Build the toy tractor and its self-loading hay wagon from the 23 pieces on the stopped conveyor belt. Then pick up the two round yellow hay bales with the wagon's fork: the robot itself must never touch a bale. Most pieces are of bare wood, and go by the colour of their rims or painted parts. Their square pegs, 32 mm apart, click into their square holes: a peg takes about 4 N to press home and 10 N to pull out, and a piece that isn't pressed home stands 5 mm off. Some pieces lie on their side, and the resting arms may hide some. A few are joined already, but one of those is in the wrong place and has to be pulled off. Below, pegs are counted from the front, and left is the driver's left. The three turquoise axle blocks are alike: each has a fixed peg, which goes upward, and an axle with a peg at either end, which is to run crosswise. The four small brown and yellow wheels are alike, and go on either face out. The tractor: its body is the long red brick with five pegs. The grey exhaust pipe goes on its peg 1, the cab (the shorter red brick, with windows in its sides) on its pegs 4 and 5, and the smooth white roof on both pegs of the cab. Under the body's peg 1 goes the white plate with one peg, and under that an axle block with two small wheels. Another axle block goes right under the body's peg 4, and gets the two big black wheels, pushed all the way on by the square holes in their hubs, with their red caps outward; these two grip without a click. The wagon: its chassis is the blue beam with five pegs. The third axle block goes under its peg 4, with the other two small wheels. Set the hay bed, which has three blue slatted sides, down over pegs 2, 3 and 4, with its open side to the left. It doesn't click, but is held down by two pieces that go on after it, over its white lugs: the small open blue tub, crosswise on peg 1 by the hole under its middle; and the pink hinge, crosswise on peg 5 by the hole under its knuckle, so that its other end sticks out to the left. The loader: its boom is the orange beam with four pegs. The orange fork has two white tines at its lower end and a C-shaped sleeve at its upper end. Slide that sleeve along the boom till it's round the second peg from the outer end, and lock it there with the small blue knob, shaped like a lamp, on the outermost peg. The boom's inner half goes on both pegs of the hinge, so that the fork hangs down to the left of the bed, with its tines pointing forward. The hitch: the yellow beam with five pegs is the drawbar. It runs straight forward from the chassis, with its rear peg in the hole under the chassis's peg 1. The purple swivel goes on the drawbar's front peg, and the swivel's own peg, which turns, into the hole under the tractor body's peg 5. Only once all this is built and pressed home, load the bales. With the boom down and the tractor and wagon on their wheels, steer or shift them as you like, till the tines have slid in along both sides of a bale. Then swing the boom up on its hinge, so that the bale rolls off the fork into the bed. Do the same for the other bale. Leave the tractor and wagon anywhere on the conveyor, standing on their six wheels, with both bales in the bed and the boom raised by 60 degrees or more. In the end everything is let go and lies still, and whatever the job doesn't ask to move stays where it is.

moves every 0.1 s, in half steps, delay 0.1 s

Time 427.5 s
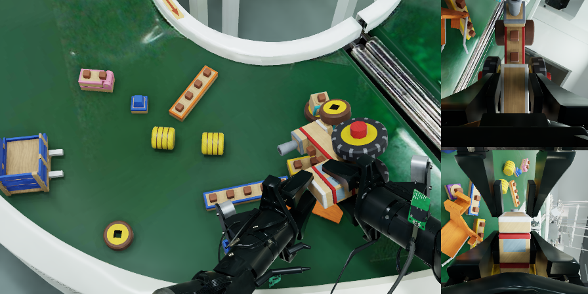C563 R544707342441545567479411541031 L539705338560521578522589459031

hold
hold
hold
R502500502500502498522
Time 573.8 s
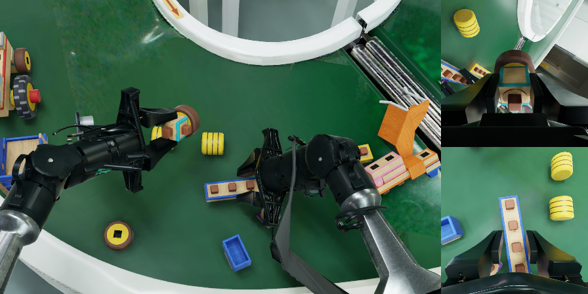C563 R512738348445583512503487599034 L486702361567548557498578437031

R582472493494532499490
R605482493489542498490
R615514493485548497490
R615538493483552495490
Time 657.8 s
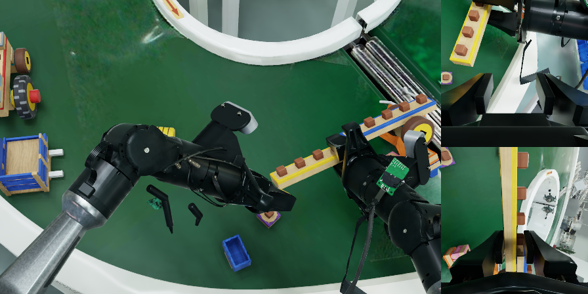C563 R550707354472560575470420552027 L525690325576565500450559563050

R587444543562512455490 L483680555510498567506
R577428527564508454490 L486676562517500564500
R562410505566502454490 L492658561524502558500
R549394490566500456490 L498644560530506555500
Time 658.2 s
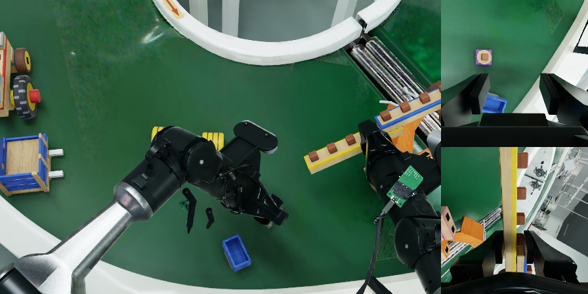C563 R564705360489542590454418533027 L523718331548588501433536565057

R532392475562496463490 L507614545532508546500
R520396467558494466490 L512590536533510540500
R507410466549492471490 L512558528528510529500
R499420467542492475490 L511534524525508521500
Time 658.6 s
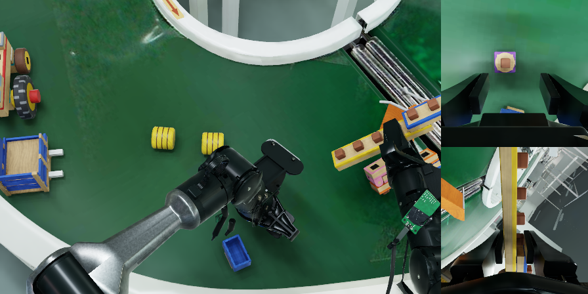C563 R571694356494519598439422511027 L525737334527596509431512571057

R494440481531492483490 L503514524519506514500
R492454491524494489490 L497504525516504509500
R491464498517496494490 L493498526514504507500
R490468500515496495490 L491498524512504508500
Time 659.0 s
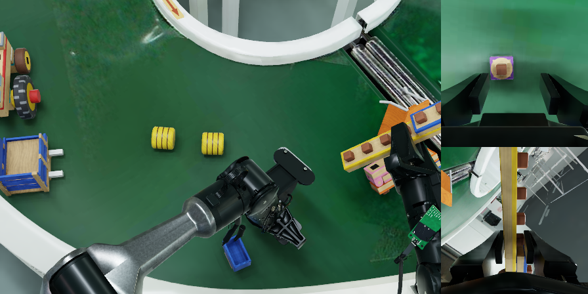C563 R572689353493510599433426502027 L527740334523597512432507573057

R490470500513496495490 L491498524512502508500
R490470500514496497490 L488500523512502508500
R492474500512496498490 L488502519509502506500
R492480500510496498490 L493502514507502505500
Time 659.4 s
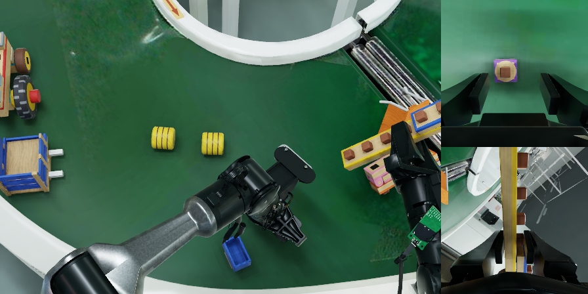C563 R572687353492507599432427500027 L526740336522596515432504573057

R494488501 L496502509
R498494500 L499500504
hold
hold
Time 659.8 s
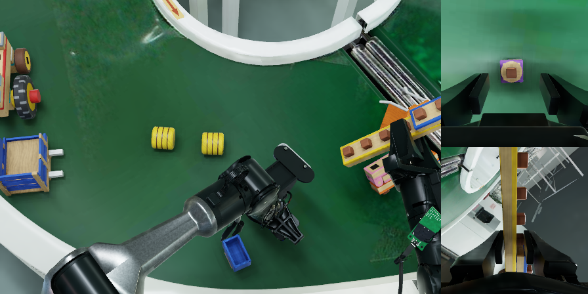C563 R571685353491503600431427496027 L525740337520597517433501574057

hold
hold
hold
L500518500
L500536500
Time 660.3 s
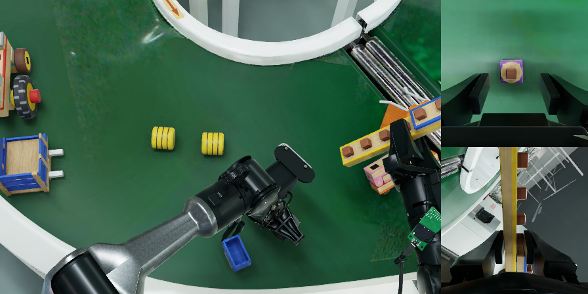C563 R571685353491503600432427496027 L526740337520596517433501574057

L500546500
L498548498
L500534500
L502520502
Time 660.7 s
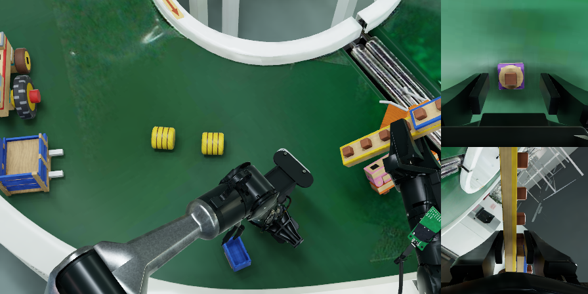C563 R571685353491503600432427496027 L526746337521596518433501574057

L500510500
L500506500
hold
hold
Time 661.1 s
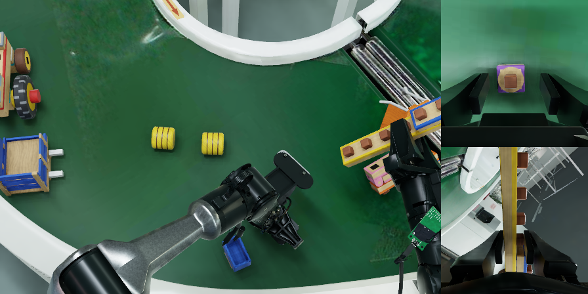C563 R571685353491503600432427496027 L526748338520596517433501574057

L500502500500500500460
L500500500500500500460
L500500500500500500460
L500502500500500500470
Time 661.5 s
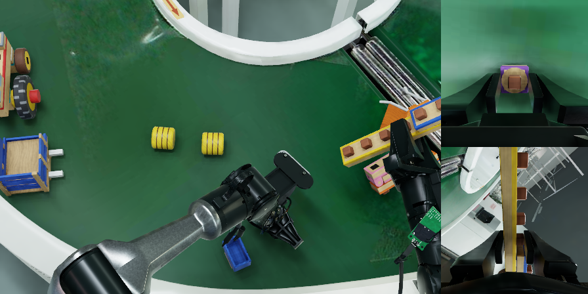C563 R571685353491503600432427496027 L526748338520596517433501574031

L498502500500500500470
L500500498500500500470
L500480500
L500460500
L500450500
L495448497
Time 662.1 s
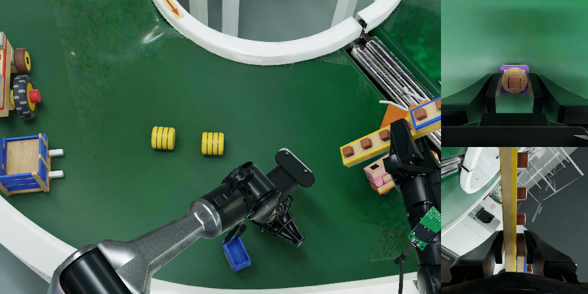C563 R571685353491503600432427496027 L527746338521596518433501574031

L493460495
L491472494
L493480495
L493486497
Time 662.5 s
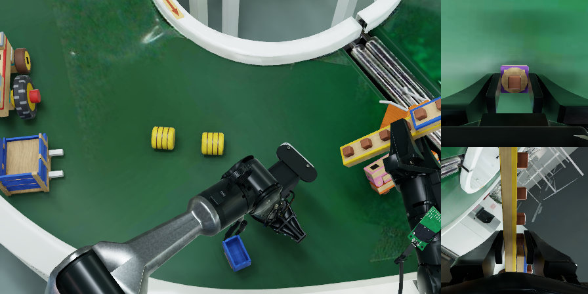C563 R571685353491503600432427496027 L527741338521596517433501574031

L493488497
L495488497
L495488497
L496490499
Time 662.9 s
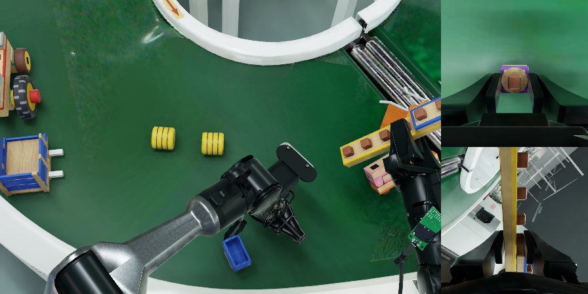C563 R571685353491503600432427496027 L526741338520596517433501574031

L498492500
L498496500
hold
hold
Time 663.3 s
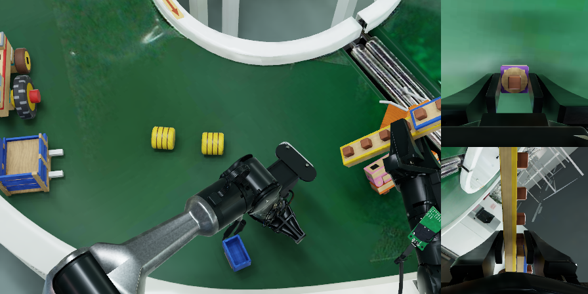C563 R571685353491503600432427496027 L526739337520596517433501574031

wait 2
R489502498502496502490 L504470499501506494490
R479502498505492503490 L507440496501512485490
R469504496507488503490 L512400491505520474490
R460512494507486505490 L518376488508526468490
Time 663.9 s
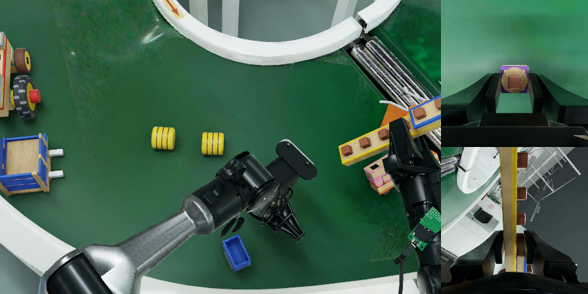C563 R569683353489501599432427493027 L527734337525595517436503577031

R455518491505484505490 L520364486512532461490
R455520489505482505490 L521360485515538456490
R457520489503482505490 L523372491519538455490
R457520489503482505490 L526384499523538454490
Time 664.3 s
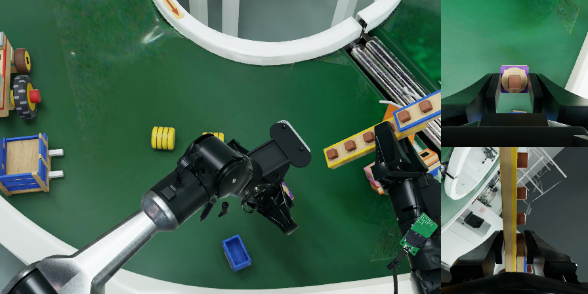C563 R563684352481496598435426484027 L528712335546587518451508587031

R459520488501484506490 L529408510526530458490
R463520487501484506490 L529424521526524458490
R467520488501486506490 L526446529523516465490
R471520488499488506490 L523460534522510467490
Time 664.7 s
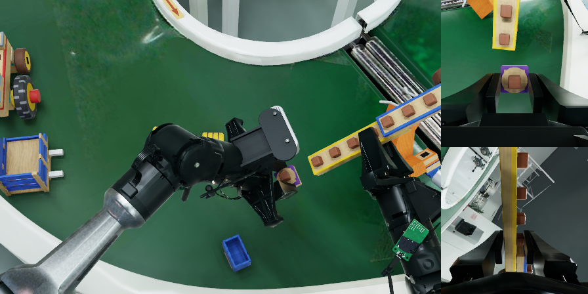C563 R557685351472492596438425476027 L529697336565574518469503595031

R480518490497492505490 L522474526513504475490
R491516494496496503490 L520482518507500482490
R497514496 L519486510501498487490
R500514498 L516490509498496488490
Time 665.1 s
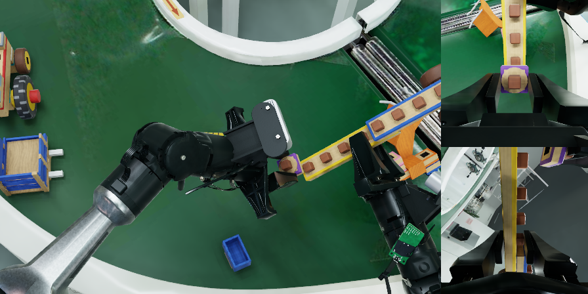C563 R554685350468491594440425472027 L530695339571568521474498596031

R500514498 L516488509498496488490
R502514500 L516488509498496488490
R502512500 L516492507498498490490
R502508500 L511496506499498494490
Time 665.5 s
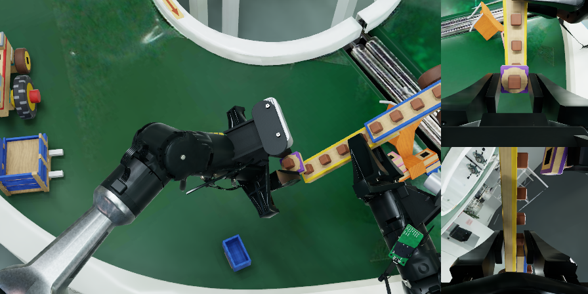C563 R554686349467492594440425473027 L531693339573565521473499596031

L507502505
L503504504
hold
hold
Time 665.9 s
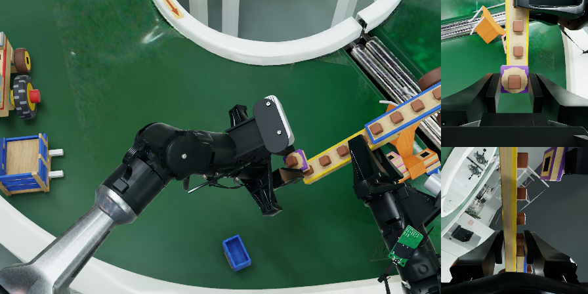C563 R554687349468492594441424474027 L532693340574564521472500596031

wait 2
L505508497507494494490
L511518496516490489490
L513522495518488488490
L515516493518492488490
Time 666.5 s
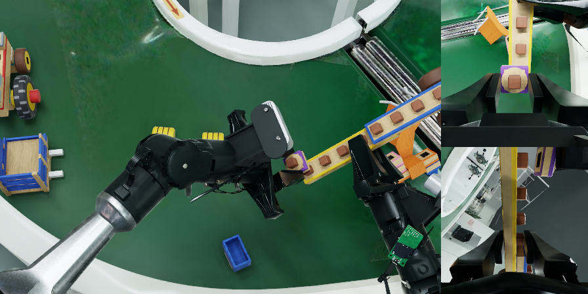C563 R554687349468492594441424474027 L533696341575561527468497595031

L509502494512496491490
L503494495509498496490
L501492496
L499492494
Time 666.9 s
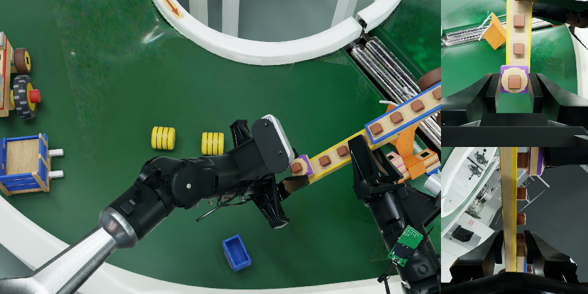C563 R554687349468493594441424474027 L535698340576556532465494593031

L499496494
L497496495
L497498495
hold
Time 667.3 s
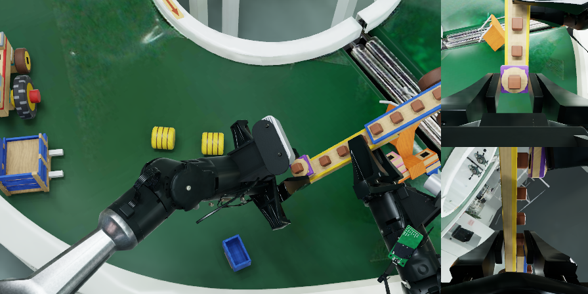C563 R554687349468493594441424474027 L535697340577555533465493593031

hold
hold
hold
hold
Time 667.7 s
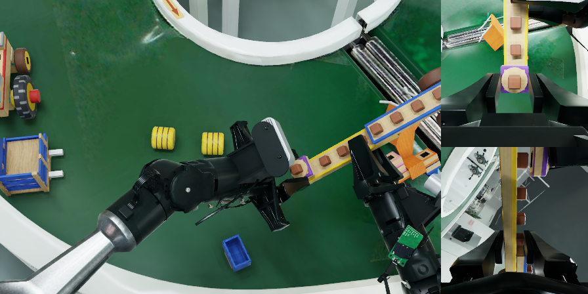C563 R554687349468493594441424474027 L535697340576556533465492593031

L502500500498500502490
L504502501
L506502501
L508504500
L508508500
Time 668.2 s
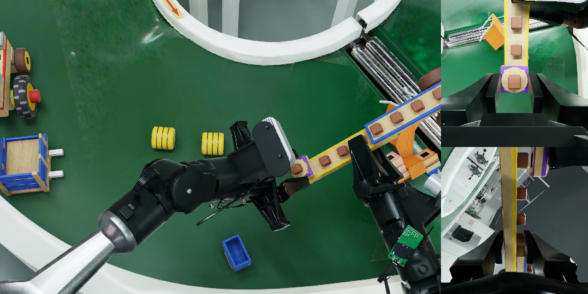C563 R554687349468493594441424474027 L535697340576556533465492593031

L509510504
L507510505500504500490
L505510505504506497490
L505506505502506500490
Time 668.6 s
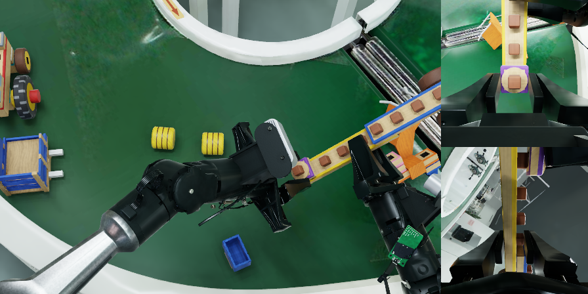C563 R554687349468493594441424474027 L535698339576556532466492594031

L504508509496506503490
L504506509491498504490
L506508507487490507490
L504510501493488506490
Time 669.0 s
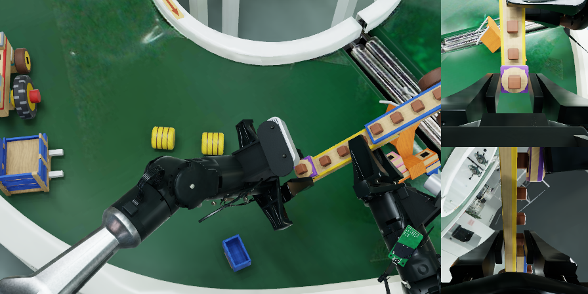C563 R554687349468493594441424474027 L536698340576556532467492594031

L505512497498490502490
L503514495506500501490
R498496500 L500516498510508498490
R498496500 L496516503506512499490
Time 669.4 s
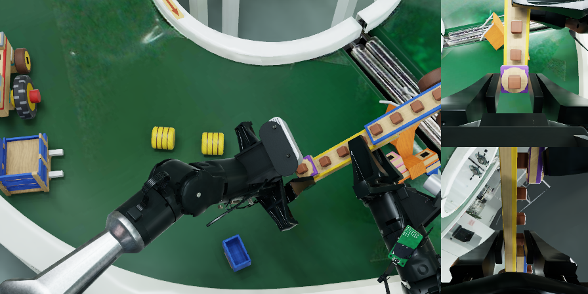C563 R554688349468493594440424474027 L536698340575557535463492592031

R498496500 L497516507498512498490
R498494500 L501514504492504502490
R500494500 L504514501491498504490
R500496500 L504514501493496506490
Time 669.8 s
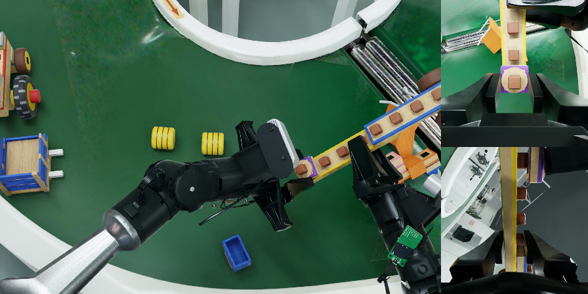C563 R554688349468493594440424474027 L536698340577555533467491594031

R500496500 L503514504495498505490
R500496500 L502514502
R500496500 L502514502
R500496500 L504514501
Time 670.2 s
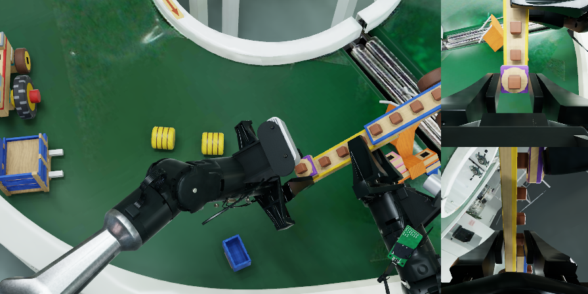C563 R554688349468493594441424474027 L536698340576556533465492593031

R500496500 L502514502
R498496500 L502512502
R498496500 L500510500
R498494500 L500508500
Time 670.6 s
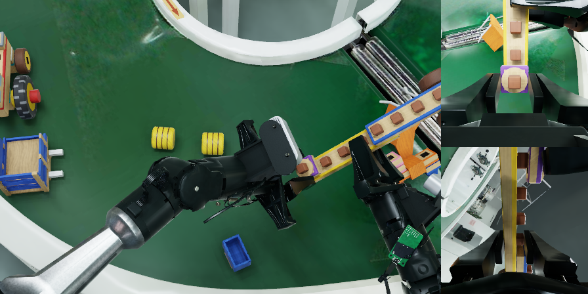C563 R555688349468494595440424475027 L537698340576556533465492593031

R500492498 L498506500
R500492498 L500506500
R500494500 L500506500
R500494498 L498504500
R500494498 L498504500
R500494498 L498504500
R500494500 L500504498
R500494500 L500504498
R498494498 L500504498
R498496498 L500504500
R500496500
R500496500
R500496500
R500496500
R500496500
R498496500 L495500497498498500490
R498496498 L493498495495498503490
L491500496
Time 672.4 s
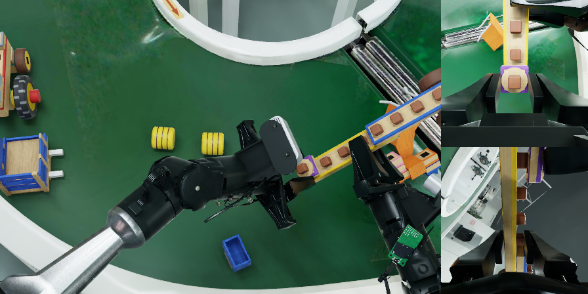C563 R555688350468494595440424475027 L537699340575557532465493593031

L491500494
L495496495
R504502501 L495494495
R504502501 L495494495
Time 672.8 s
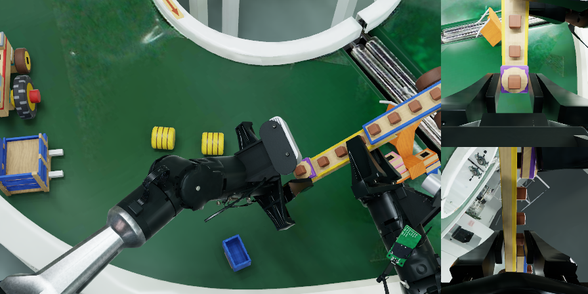C563 R554688349467493594441424474027 L536700340574559532465494593031

R504502501 L497494495
R504502501 L497494495
R504502501 L497494495
R504502501 L497494496
R504502501 L497494496
R504502501 L498496498
R504502501 L498496498
R504502501
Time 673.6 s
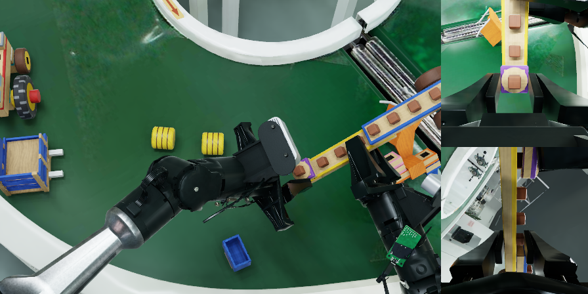C563 R553688349467493594441424474027 L536700340574559532465494593031

R504502501
R504502501
R495488497503498504490 L501508496
R484474493507496507490 L503518493496502503490
R478468490510494508490 L505522493
R473460487512492508490 L505528493497506505490
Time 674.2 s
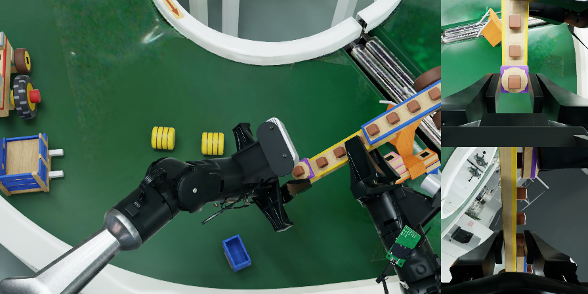C563 R553687349467493594441424473027 L535699340575558532464494593031

R473458487512490508490 L505528493495504505490
R472458485512490510490 L507528493491504508490
R475460487512492510490 L507528493493502507490
R477460488512492510490 L506528491498502509490
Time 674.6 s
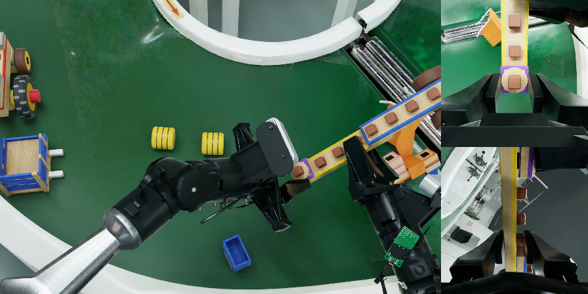C563 R552687349466492594441424473027 L535700340575558532465494593031

R479462488512492508490 L507528493495502507490
R479462488512492510490 L507528493493502506490
R488472492507494507490 L505520495495502503490
R495484497505498505490 L505514495
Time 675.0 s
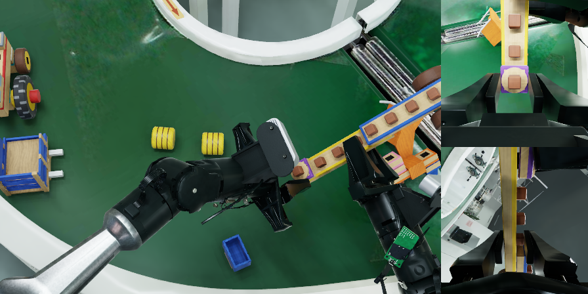C563 R552687349466492594441424472027 L535699340574559532465493593031

R502494500503500504490 L505514497496502501490
R504496501500500502490 L505512497
R507502503498500500490 L504510499
R507508503498502498490 L504510499496500503490
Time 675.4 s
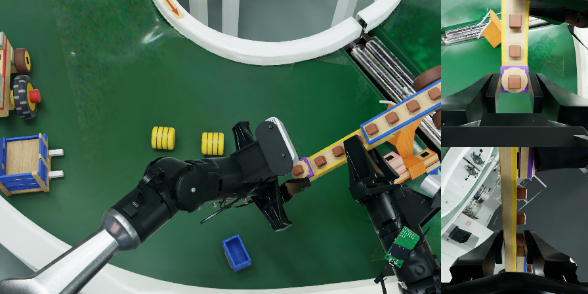C563 R552686349466491594442424472027 L535699340575558532465493593031

R509512504496502499490 L504506499498500500490
R511516506495504497490 L502504500
R516520507493504497490 L502502502
R516520507493504495490
R516520507493504497490
R516520507493504495490
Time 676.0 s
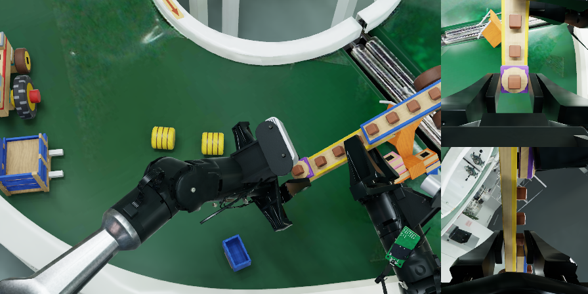C563 R552686349466491594442424472027 L535699340575558532465493593031

R514520507493504497490
R511520506493504497490 L502504500
R511520506493504495490 L502504500
R509520506495504495490 L502506500
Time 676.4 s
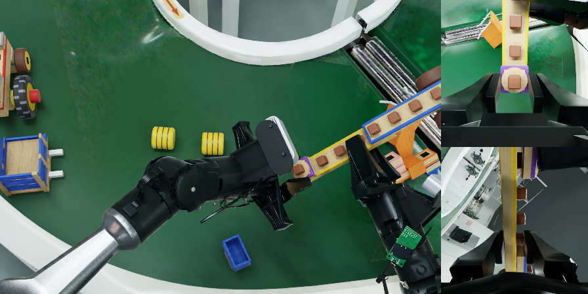C563 R553686349467491594442424472027 L535698340575558532464494593031

R509518504495504497490 L500506500
R507516505495502497490 L500504500
R507514505
R507512503
